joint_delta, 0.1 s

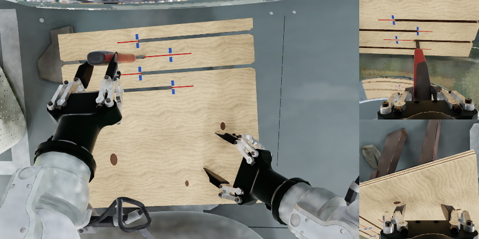R joints -150 -36 64 104 -118 -8 4, 371 -121 222, 23 63 -74, -94 34 -1, 65. L joints -27 -62 84 -107 50 15 66, 538 22 358, 65 -6 -76, -3 99 -10, 31. Camera 529 -159 954, -13 13 -98, -4 -99 -12

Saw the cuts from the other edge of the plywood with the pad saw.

R499498497498500507498499 L440531462453456464530469
